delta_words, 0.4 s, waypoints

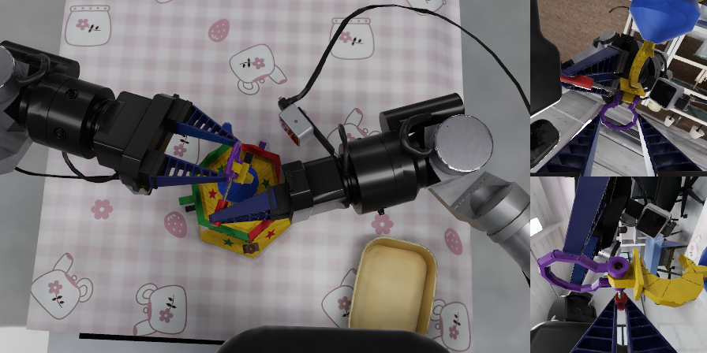R -56 702 104, -98 0 -20, 0 100 -2, 11. L -45 671 165, 95 -2 -31, 30 33 89, 47. Camera 968, 0 98 21, 100 0 0

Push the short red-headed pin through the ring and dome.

R right 3 up 1 away 8 tipaway 0 close 11 L right 0 tipaway 0 close 43
